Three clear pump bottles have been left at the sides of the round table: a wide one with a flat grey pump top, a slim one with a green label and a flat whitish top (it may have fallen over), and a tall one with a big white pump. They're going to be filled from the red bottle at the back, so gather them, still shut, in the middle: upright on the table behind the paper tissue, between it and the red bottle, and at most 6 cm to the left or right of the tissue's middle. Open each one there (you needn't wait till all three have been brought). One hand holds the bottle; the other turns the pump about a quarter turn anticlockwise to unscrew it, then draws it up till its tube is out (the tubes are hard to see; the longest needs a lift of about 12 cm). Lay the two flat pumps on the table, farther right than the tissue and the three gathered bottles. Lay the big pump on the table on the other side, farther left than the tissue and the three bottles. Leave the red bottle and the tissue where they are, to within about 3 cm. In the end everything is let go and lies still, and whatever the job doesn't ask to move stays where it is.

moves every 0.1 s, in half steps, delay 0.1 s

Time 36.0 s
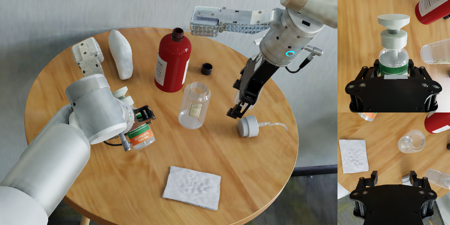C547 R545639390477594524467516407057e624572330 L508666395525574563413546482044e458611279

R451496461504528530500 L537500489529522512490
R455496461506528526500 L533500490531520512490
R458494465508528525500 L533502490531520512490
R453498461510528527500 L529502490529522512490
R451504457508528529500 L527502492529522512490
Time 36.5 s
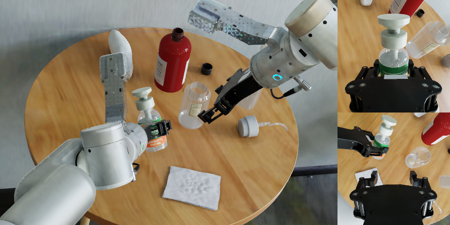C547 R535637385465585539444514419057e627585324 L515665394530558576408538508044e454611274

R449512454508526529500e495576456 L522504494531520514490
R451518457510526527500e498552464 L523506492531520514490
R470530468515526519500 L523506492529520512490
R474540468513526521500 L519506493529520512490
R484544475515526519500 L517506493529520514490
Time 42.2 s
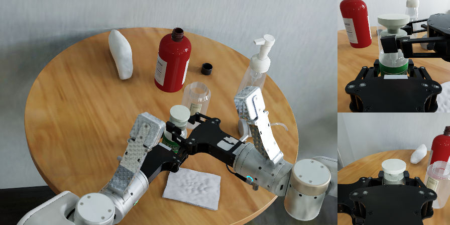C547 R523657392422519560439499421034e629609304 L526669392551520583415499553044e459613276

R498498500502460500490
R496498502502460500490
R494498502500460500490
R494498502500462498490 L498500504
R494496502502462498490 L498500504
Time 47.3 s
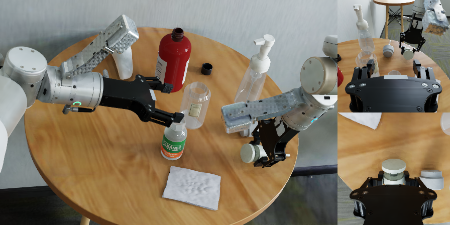C547 R566674389482597517520520404034e630578326 L522643390591534524475499597065e456592300

R500514496 L504500498
R502508496
R502506496
R502506496
R502506496
R502506496
R502504496
R502504496
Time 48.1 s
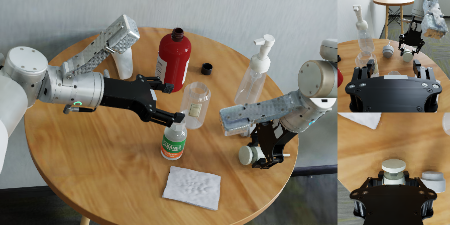C547 R566675389482597517521520404034e630579326 L522643390591534524475499597065e456592300

hold
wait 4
R502498500500500498524
R502498500500500498524
R498496504500500500521
R494492506502500502506
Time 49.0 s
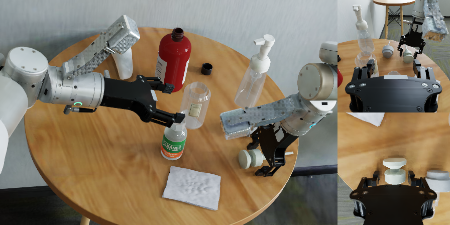C547 R568676388483597515521519404055e631578325 L522643390591534523475499597065e456592300

R503456512499510514500
R515422515494520526500
R529418542496526530513
R530434558496526530513
R532456566498526530509
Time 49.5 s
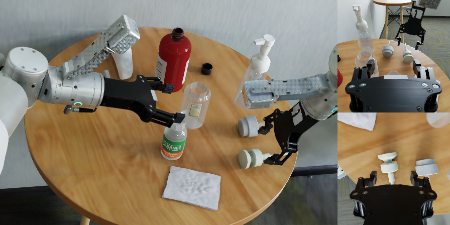C547 R572663393465593514500514401068e638577323 L522643390591534523475499597065e456592300

R535468571498528528500
R535474571500528528500
R531474572502528530500
R527478570502528530500
R523482568504528530500
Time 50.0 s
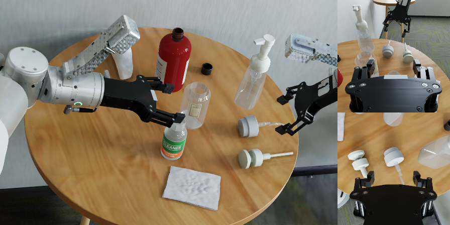C547 R580659407448583522476510403069e639580321 L522643390591534523475499597065e456592300

R512486561506528530500
R508490555506528530500
R502492532505516518500
R494496528507518517500
R484494533508522523500
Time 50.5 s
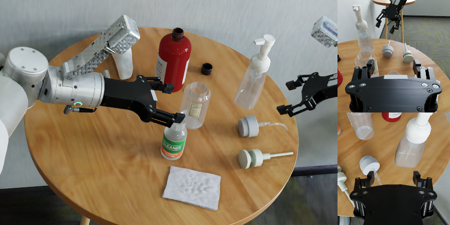C547 R581658419437568538453506412069e637586319 L522643390591534523475499597065e456592300

R489498519505514518500
R489500517507516517500
R487494521511520521500
R487498511509516519500
R491498513509518517500
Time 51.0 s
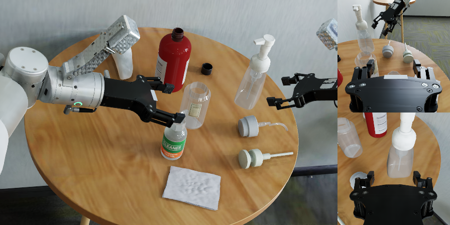C547 R579660422434555551440503420069e638592315 L522643390591534523475499597065e456592300

R491494517511522519500
R491496509509516517500
R493498510513520519500
R493494516516526523500
R490498505509516515500
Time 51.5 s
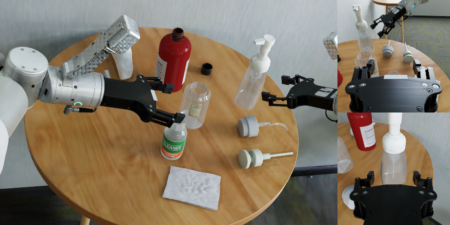C547 R578660425438540567427500432069e638597311 L522643390591534523475499597065e456592300

R492496501504504506500
R497486508
R497488508
R497490508
R497488508
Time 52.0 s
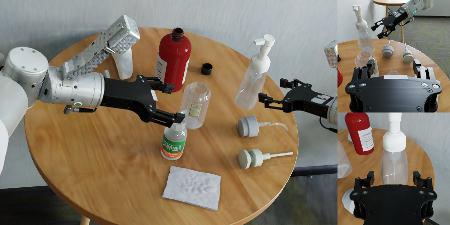C547 R577661424438538568426499433069e638600309 L522643390591534523475499597065e456592300

R499488508
R499488508
R499488508
R499488508
R499488508
R500490506
R498492506
R498494504
R498496502
hold
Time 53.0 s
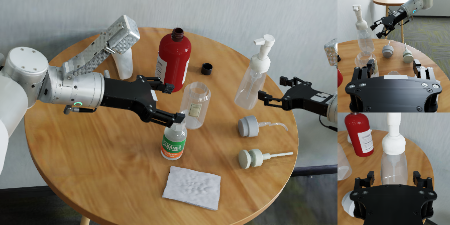C547 R576660425438537569426499433069e635600311 L522643390591534523475499597065e456592300

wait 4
R487506517
R474516532
R463518538
R465520536
R480512523
R483510517
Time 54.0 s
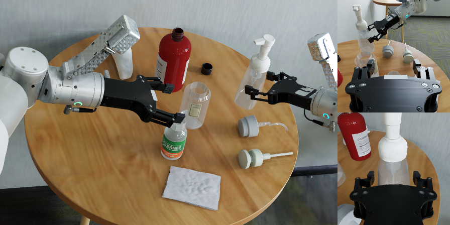C547 R570663432438537569426499433069e623599317 L522643390591534523475499597065e456592300

R487510517
R485508513498500498460
R494502506498500498460
R502502500500500498460
R502502500500500500460
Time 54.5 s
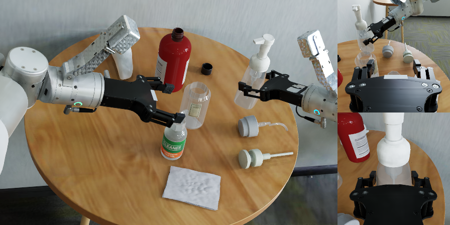C547 R568664434438537569426499433061e617598320 L522643390591534523475499597065e456592300

R500502500500500500460
R500474500
R500446500
R500452498
R498480498
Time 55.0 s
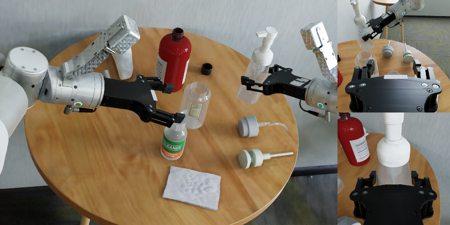C547 R568658435438538569425500433061e623598318 L522643390591534523475499597065e456592300

hold
hold
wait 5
R489474485500494500490
R478450470500488500490
R480454475502488500490
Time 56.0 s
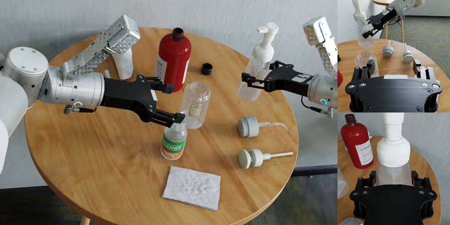C547 R566653432436538566428499431062e628597316 L522643390591534523475499597065e456592300

R482460467502488500490
R481458455500486500490
R486470469500490500490
R489480463500488500490
R488480447498486500490
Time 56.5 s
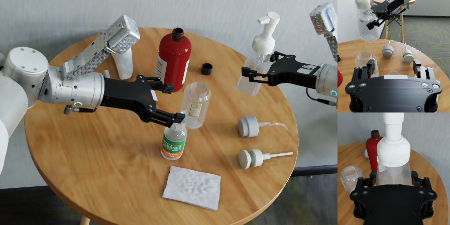C547 R562644423429537560435499424062e639595312 L522643390591534523475499597065e456592300

R493482433500484498490
R495490427500482498490
R497504426500482498490
R495508427500482500490 Le496490504
R485520431498482500490 Le496488506
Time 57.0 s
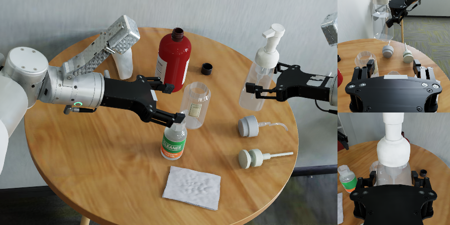C547 R560641406421537548448500415062e647594307 L523643389591533523475500597065e456592300

R474528438498484498490 L494502502
R461538455500484498490 L494500504
R452544469500482500490 L494498504
R447548484498482500490 L496498502
R448544494500484500490 L498498502
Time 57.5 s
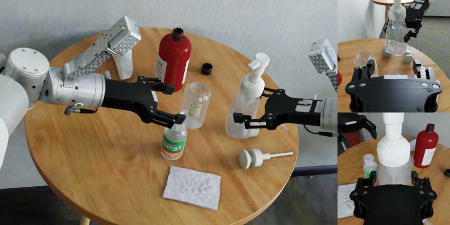C547 R551651396414538535461499408062e644596307 L523644389591534523475499597065e456591301

R456536501500484500490 L510502505
R460534499500484500490 L520506507
R478520504500492500490 L518504505
R482518503500490498490 L514502507
R482522501500486498490 L514504507
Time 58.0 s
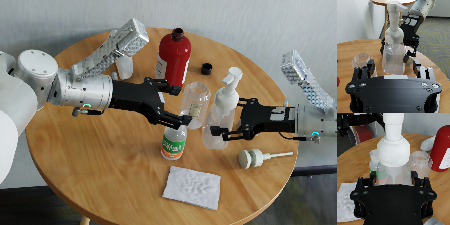C547 R543658396410538524474499403062e632599313 L526645390591534523475500597065e458592302

R484516503500490500490 L512502505
R490514503 L508502505
R494518502 L508504507
R492516499 L510502505
R494516498 L508502505
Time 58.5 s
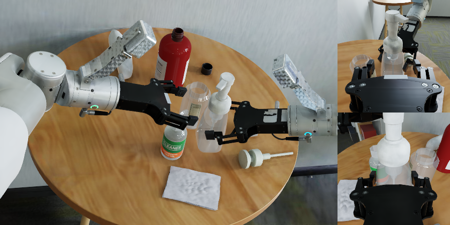C547 R541661396410537521477499403062e627599316 L529646391591534523476500597065e460592303

R496518498 L506502504
R498516498 L508500505
R498516496 L502498504
R498518498
R496514496
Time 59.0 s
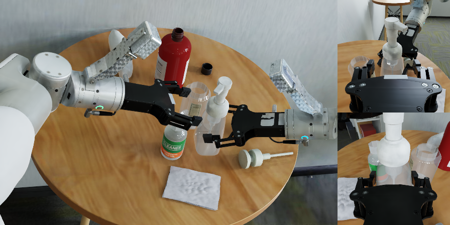C547 R541664396410537522477499403062e624600316 L530646391591534523475500597065e462592304

R496508496 Le494490504
R498504498 Le494490504
R498504498 L496504500
R498504498 L494502502
R498504498 L494500502
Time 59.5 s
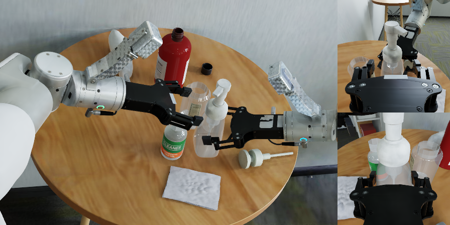C547 R540664396410537522477499403062e623600316 L531646391591534523476499597065e461591304

R498504498 L496500502
R498504498 L496500502
R498502498 L496500502
R498502498 L496500502
R498502498 L496500502
R498502498 L496500502
R498502498 L496498502
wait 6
L524508508
L545516513
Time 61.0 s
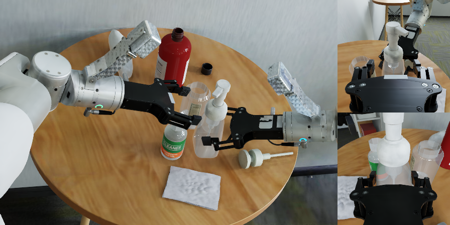C547 R540665396410537521477499403062e623600316 L531647393591534524475499597065e464591305

L563520512
L559522514
L545518513
L537514509
L518508507500498500460
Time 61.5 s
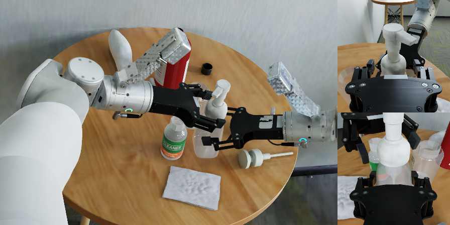C547 R540665396410537521477499403062e623600316 L544651395591534523475499597065e477592310

L508502503500498500460
L500500500500500500460
L500500500500500498460e506500500
L500500500500500500460
L500500500500500500460
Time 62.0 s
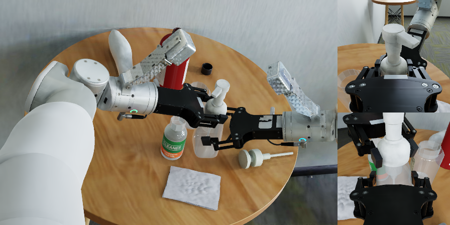C547 R540665396410537521477499403062e623600316 L544651396591534523475499597041e477592309

L500500502500484500490
L500500502500466500490
R498500496 L498500498500458498490e374528431
R497502492 L496500494500456498490e410522438
R497502492 L496500494500460500490
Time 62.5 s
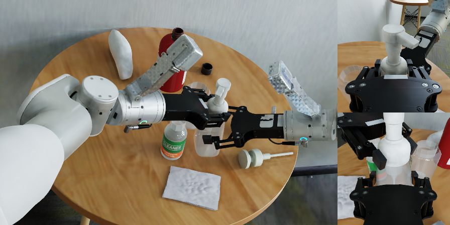C547 R541665397410538522476500403062e623600316 L545651397582534546451499587041e462596300

R496502494 L496500496500462500490
R498502496 L498500498500462500490
R498502496 L498500498500462500490
R498500496 L498500498500462500490
R498500496 L498500498500462498490
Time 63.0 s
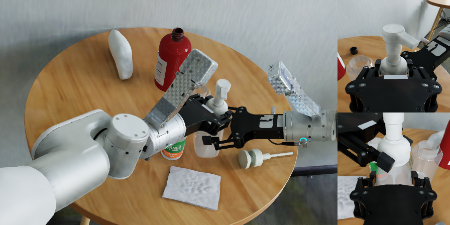C547 R540665396410538522477500403062e623600316 L544651398561534572424499565041e456601291

L498500498500462498490
L500500500500460500490
L500500500500460500490e539538481
L500500500500462498490e547538483
L498502500500462498490
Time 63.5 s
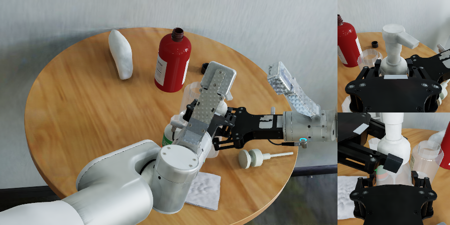C547 R540665396410538521477499403062e623600316 L543651398529534589405499532041e464609287

L498502500500460498490
L500502500498460498490
L500502500498460498490
L500502502500462500490
L500502502500462500490
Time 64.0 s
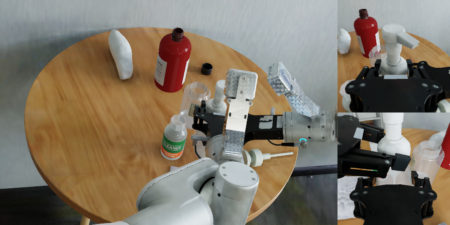C547 R540665396410538521477499403062e623600316 L542651398500534594400499500041e476614287

L500484500500478498490
L500466500500492498490
L502444502500516500490
L504430502500534500490
L502420502502540498490
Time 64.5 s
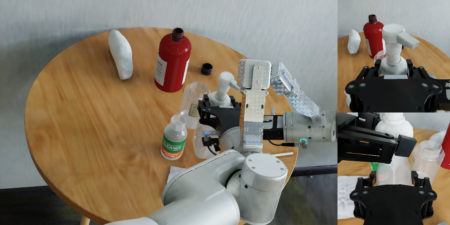C547 R540665396410537521477499403062e623600316 L543641398505535594400499506041e474612288

L500416502502540498490
L500412502502540498490
L498408504504540498490
L498404502504538500490
L494404504504534500490
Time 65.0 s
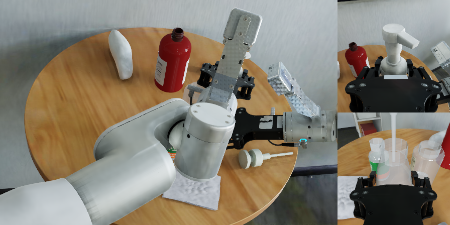C547 R540665396410537521477499403062e623600316 L544623397536535587408500538041e457604289

L498436504504520500490
L494476506
hold
hold
hold
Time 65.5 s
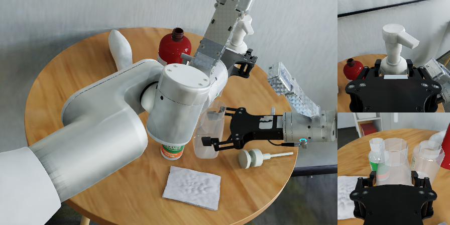C547 R540665396410537521477499403062e623600316 L543615398543534584411499546041e449597290

hold
R500500500500500500514 L474504498490504505490
R500500500500500500509 L448510496481510513490
R502500500500500500508 L428504503481510517490
L428508501481510517490
R526490494 L430518501481510517490
